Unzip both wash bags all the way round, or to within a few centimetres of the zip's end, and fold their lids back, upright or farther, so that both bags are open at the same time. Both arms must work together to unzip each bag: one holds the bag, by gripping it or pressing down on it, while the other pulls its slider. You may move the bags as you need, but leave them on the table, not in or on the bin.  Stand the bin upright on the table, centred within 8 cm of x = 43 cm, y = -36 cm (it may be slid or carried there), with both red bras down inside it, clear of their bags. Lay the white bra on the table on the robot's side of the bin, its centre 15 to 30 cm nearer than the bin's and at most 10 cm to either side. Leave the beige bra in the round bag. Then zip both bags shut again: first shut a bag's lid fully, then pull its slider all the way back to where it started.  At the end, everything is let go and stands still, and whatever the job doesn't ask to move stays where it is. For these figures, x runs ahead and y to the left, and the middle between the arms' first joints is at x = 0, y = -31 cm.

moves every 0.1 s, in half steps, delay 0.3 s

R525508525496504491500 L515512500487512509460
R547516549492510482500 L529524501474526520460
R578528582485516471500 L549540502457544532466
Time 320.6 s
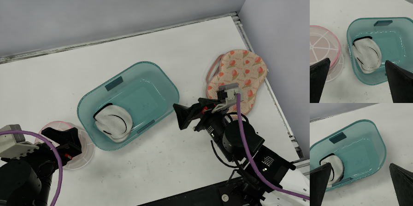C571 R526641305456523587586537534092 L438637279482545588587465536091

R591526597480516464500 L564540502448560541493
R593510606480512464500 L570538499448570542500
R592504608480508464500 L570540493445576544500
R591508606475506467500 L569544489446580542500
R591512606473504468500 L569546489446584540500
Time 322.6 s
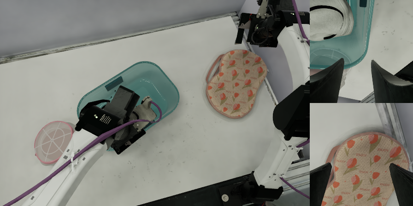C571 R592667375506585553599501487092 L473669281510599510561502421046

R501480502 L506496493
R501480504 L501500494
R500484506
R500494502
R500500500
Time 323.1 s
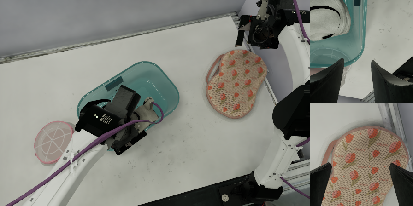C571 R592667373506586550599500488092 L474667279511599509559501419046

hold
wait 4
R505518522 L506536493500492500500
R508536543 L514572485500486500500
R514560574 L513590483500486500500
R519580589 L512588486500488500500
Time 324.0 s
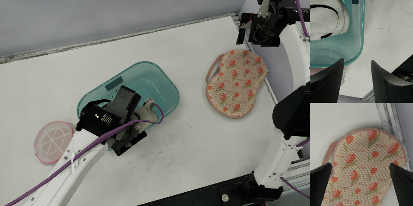C571 R593665374506586551599500489092 L474667279510599508559500419046

R520590584500498500500 L509562504507490498500
R523590572502498500500 L507550512507492498500
R518582535498500501500 L502536507504494499460
R514566524498500501500 L501526502502494500460
R510560509 L499518496500496500467
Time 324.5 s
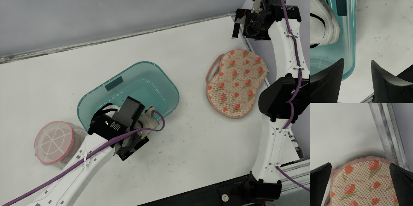C571 R594678389506584553599500490092 L475680276510599506562499422046

R508556510500500500500 L495518488498494501490
R507554506 L495518486496494501490
R506544508 L495518486496494501490
R507514504508500500500 L495518486496494501490
R500500500500500500500 L500500500500500500490
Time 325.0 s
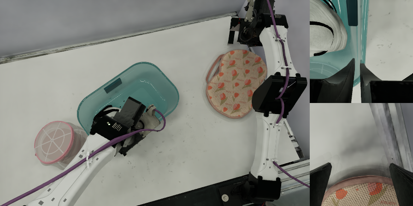C571 R595693392505587549599500490092 L476682278511599510562501422011

R500500500
hold
hold
R500508494
R501508496
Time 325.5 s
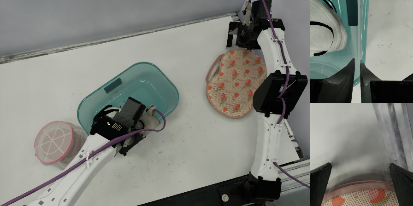C571 R595696392505587549600500490092 L476682278511599510562501422011

R500506498
R500504500
hold
hold
hold
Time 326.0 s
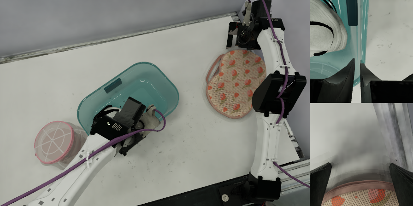C571 R595697391505588547600500490092 L476682278511599510562501422011

R502498490504500499500 L513500516500494500490
R503500478506502500500 L528498530500488500490
R493500455506504500500 L545498551500480500490
R481500437504508499500 L555500561500474500490
R468500424502514500500 L558500562498472500490
R457498417502518500500 L557500560498470500491
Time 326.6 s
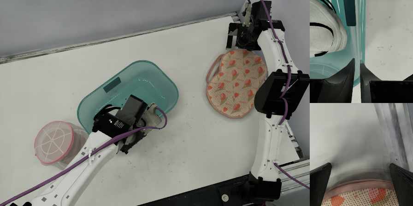C571 R595697390505587549600500490092 L477682280510599510563501422011

R448498412500520500500 L554500555496470499492
R442496411500520500500 L552500546496472499492
R442496411500522500500 L543502534495476497492
R447496410502522500500 L536502521495480497493
R449494407502524500500 L525502506495486497493
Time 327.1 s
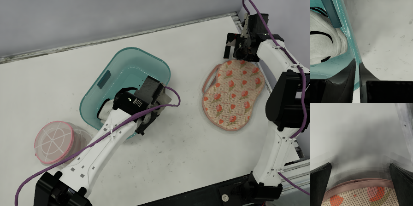C571 R590697376508587549599500485092 L488682296508599513574504433008

R452494405502524500500 L519502499495490497493
R454494406502526500500 L515502491495494497493
R453492408502526500500 L513502491495494497493
R458492413504526499500 L513502491495494497493
R463490416504524499500 L513502491495496497493
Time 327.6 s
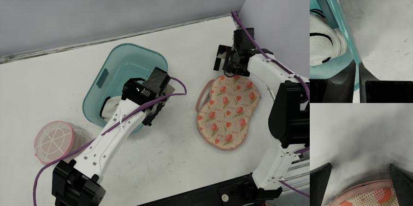C571 R579697360512587548597499477092 L492682301506599514579504439008

R474490431504522499500 L511502490495496497493
R483490444504520499500 L509502490495498497493
R495490462504518499500 L508502492495498495493
R505492472505516497500 L506502491495498497493
R509490480505512497500 L506502491
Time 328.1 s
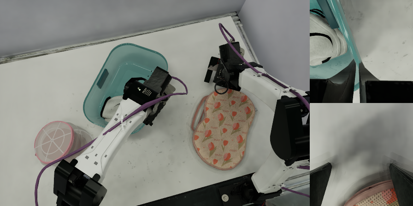C571 R570697346515588546595499469092 L493682301506599514580504440008

R509492480505510497500 L506502491
R509492480503508497500 L504502491
R507492481505508497500 L502502490
R505490487504506499500 L502504490
R503492495 L502502492
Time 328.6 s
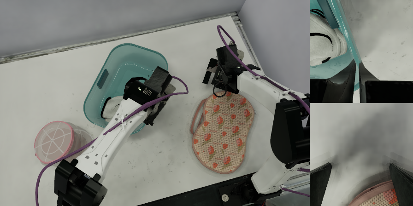C571 R569697344518587545594499465092 L494681301506599514580504441008

R502496500 L502502492
R501500502 L502502492
L501502494
L501504496
L499502498
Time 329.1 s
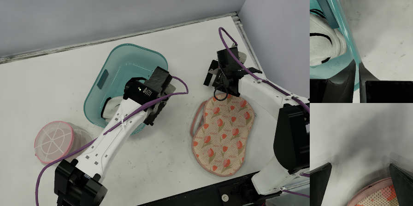C571 R570695342520587546593499462092 L494681301507599514581503441008

hold
hold
hold
hold
hold
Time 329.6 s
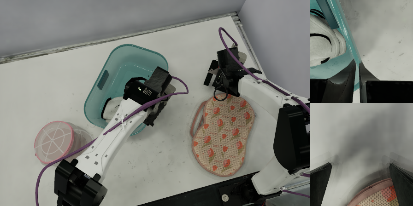C571 R570695342520586547592500462092 L494681300507599513581502441008

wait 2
L498502500500500500538
L498502500500500500538
L495502505503502503533
L484496521514502510500
L482490529518502511500
L482490529518502511500
L484488529518502509500
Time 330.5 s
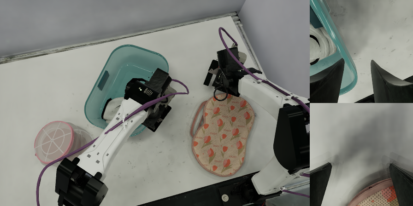C571 R570695342520586547592500462092 L496683296512599505581493441045

L488486524515502508500
L489486518511502505500
R501472504 L495484511510502502500
R501444511 L498484508506502500500
R484406514498500500460 L501446504
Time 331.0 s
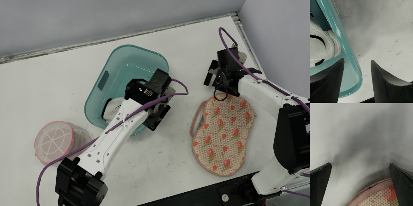C571 R570695342520586547592500462092 L495684298508599508581498441046

R464372522502498500460 L502408500
R416370514504498501470 L492362498505496495500
R378392492 L478346490503494497500
R352420473494502499500 L446398468492462498500
R350436466490506498500 L425446454482432497500
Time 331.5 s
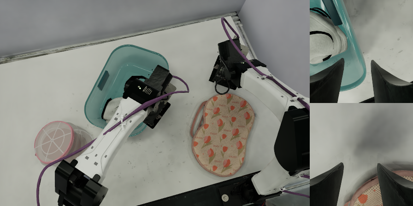C571 R567685345519586547593500463053 L495676301509599514580502440046

R359458470488512497500 L396504447477404494500
R367478470484516498500 L389502459486388488500
R376504466476512514500 L398484472504382483500
R382518468468506529500 L413466492518380478500
R408526471466504535500 L418472498520380478500
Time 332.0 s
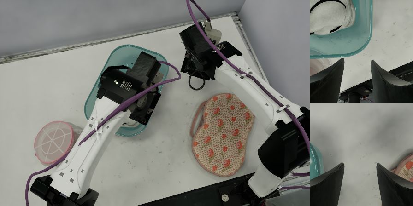C571 R535666344512585552595506469051 L485660296506599514593500463046

R421528478468504535500 L418484498516380479500
R447524482477502525500 L414496497513378481500
R467518485483502516500 L411500494511378480500
R482510491489502510500 L407500491511378480534
R489508495491504504500 L405496490513378481534
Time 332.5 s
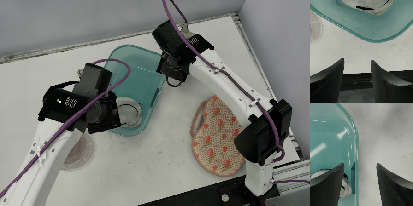C571 R514667340498591542593517468051 L465655289502597523595491529046

R490508498493502502500 L392500487507380479524
R492508498494504500500 L379506482502380478500
R494508499 L366512476498382477500
R498508500 L365520470494382474500
R500506498 L373522466495386472500
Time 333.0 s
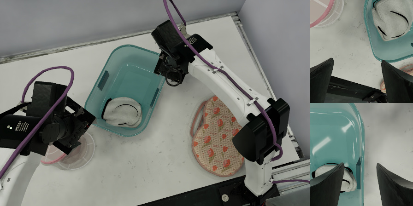C571 R512668339494592538592520467051 L446655284494596527553481582080

L377522463498388468500
L387520465498396468500
L397520466499402471500
L422516476500420475500
L441518479498434477500
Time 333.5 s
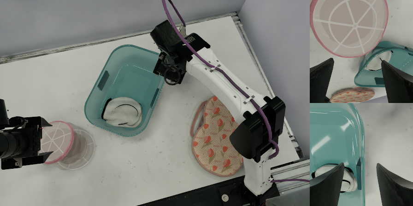C571 R511669339494593536592519465051 L417657278488597519484479596080

L470516488499456481500
L489516493496472484500
L503516497495484486500
L505518497495490488500
L505518497495492488500
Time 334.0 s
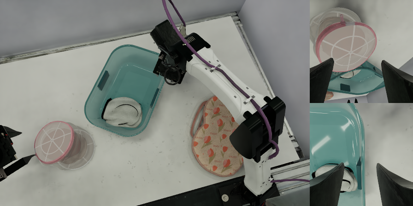C571 R511669339494593536592519465051 L402658274489598517445479581080

L505518497495492488500
L505518495494492490500
L503518495494494492500
L501512496495498495500
L500506498
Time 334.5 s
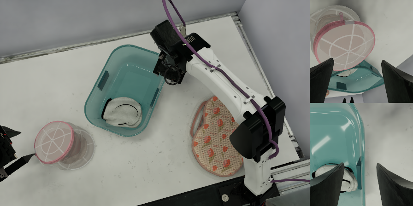C571 R511669339494593536592519465051 L402658274490598518442480579080

hold
hold
hold
hold
hold
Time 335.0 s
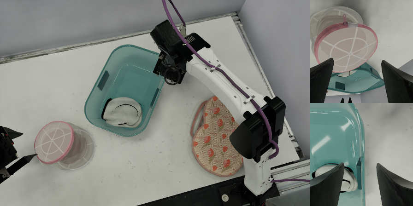C571 R511669339494593536592519465051 L403660274494599515439484578080

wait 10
R500518508502500500489 L488512491490504489460
R498534516504500501489 L476528480481508477460
R498556522504500501493 L463550468469512461460
R501580521 L460566455461516451486
R504584517 L480568458466516454491
R506580516 L499558465474516463500
R509564513 L518546478486512476500
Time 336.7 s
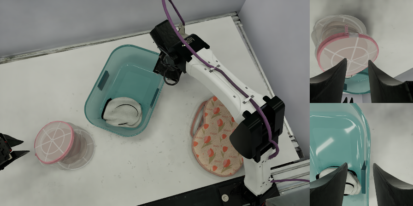C571 R510670342492592539591523465041 L397665271503600506439497580033

R510552509 L521538491493508486500
R512540503 L523532500498504491500
R513534497495498495500 L524532502498502493500
R516532494495498495460 L526528504498500493500
R517532492493498494460 L525524506498500493500
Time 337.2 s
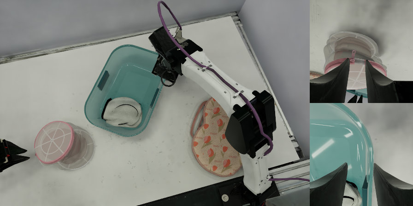C571 R508679345492591540591523465041 L394675267519598492446517582028

R517532490493498494474 L520520503498498493488
R515530489493498494500 L516518500496498493488
R515530489493500494500 L515516498495496495492
R513530489493500496500 L514516495495496495500
R513530489493500496498 L514516495495496495500
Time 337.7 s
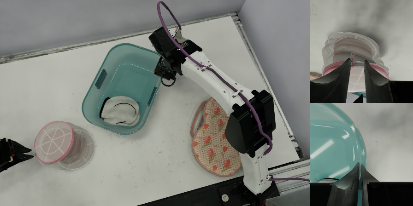C571 R508679346492591541591523466003 L396677268520598493448517583021

R513530489493500496498 L514516495495496495500
R513530489493500496498 L513512497495496495500
R513530489493500496498 L508508500
R513530489493500494498 L504504501499498498484
R513530489493500494498 L502502499499498498484
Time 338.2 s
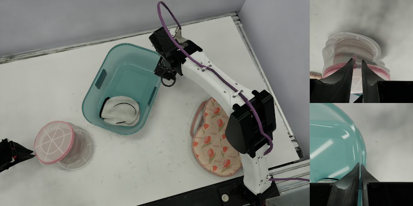C571 R508679346492591541591523466003 L397678268521597492447518583016

R513530489493500494498 L500500498500500500491
R513530489493500494498 L500500498500500500492
R513528489493500494498 L500500498500500500492
R513530489493500494498
R527528482493506494498
R541528477493512496498
R555528471491518496498
R567526463489524493498
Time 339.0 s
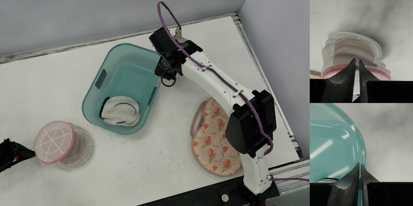C571 R508679346491591541591524467003 L398679268522597491447520582009

R571526464488524491498
R571524464486524488498
R562522468487518486498
R553522468487514486498
R549522469485510486498
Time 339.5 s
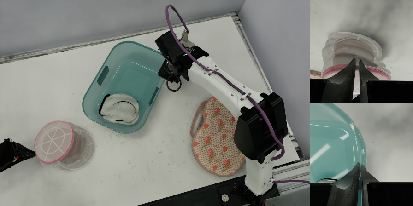C571 R511680345490589544587529461003 L398679268523597491447520582009

R549522471486510484498
R549522471486508484498
R547522471486508484498
R547522471486508484498
R545522470486506484498
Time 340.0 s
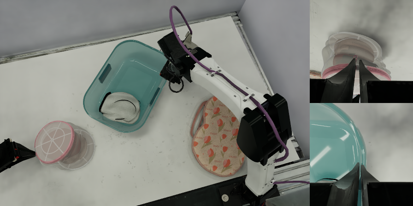C571 R513680345491589544586530458003 L398679268523597491447520582009

R547522471486506484498
R535516478488504489498 L497494505500510500492
R522508485494502492498 L496490509500520502492
R510502494497502497498 L496490526500548502492
R500496500500500500498 L498490541500576502492
R500498500497500497540 L507490553500598500492
R500500500493500494540 L516492551498608500492
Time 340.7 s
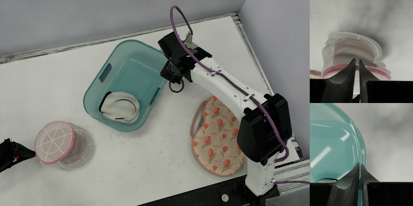C571 R513680345491589544585530457003 L398679268523597491447520583009

R498500501492498492540 L523492547498610501492
R490496508494498492512 L529492547498612501492
R485488511496498493509 L541492543496612501492
R483484508496496493500 L545492542496612501492
R479500501497496495500 L554492539496612501492
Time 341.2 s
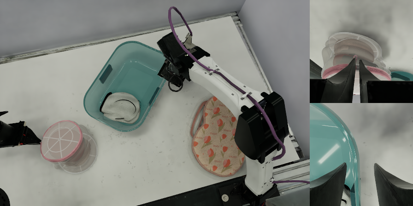C571 R514682344495591541586525456047 L401679280514597482499519598009

R477520492 L559492536496612501492
R479538484 L567494529494610500492
R476552480 L574494527494610500492
R492546473500502502500 L579494520494610500492
R506524475503506503500 L582494517496610501492
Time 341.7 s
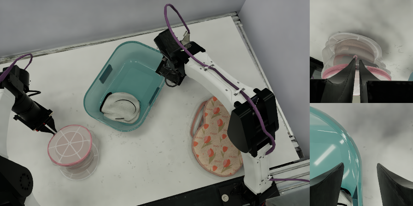C571 R514684346499592538587520455053 L413679290499597478560519578009

R518502480505510505500 L586494512498610501492
R525478482509512506500 L587494506499608504492
R529460483511512507500 L588492496500606502492
R534454488513514507500 L594490497504606499492
R531456493513512507500 L597490494507604496492
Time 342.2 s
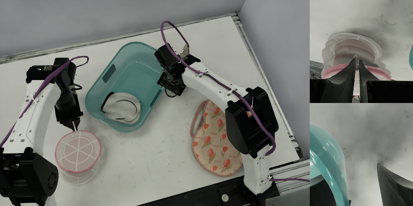C571 R517696339502594533587515452053 L432679292484597480595521524009

R525460498511512507500 L599488492510602492492
R509464504511508507500 L594486489511596490492
R500466508511506507500 L589486490511592488492
R496466509509502506500 L573484496511576488492
R494466509509502506500 L560484501511562488492
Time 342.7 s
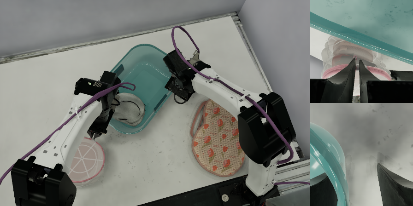C571 R524694334504594534583515447053 L449680285472595488590522461009

R494466509509502506500 L540484512513540491492
R494466509509502506500 L526484519513524491492
R494468507509502506500 L519484523513512491492
R494476507507500504500 L516484525513508491492
R495490503 L517484523513508491492
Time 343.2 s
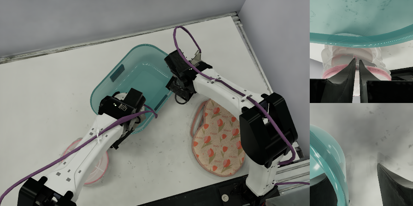C571 R525694334504594535583517446053 L459680280471596498568519430009

R496504501 L515484522513508491492
R498508500 L513484520510506492492
R498508500 L511486515510504494492
R499508498 L506490508
R499508498 L501492502
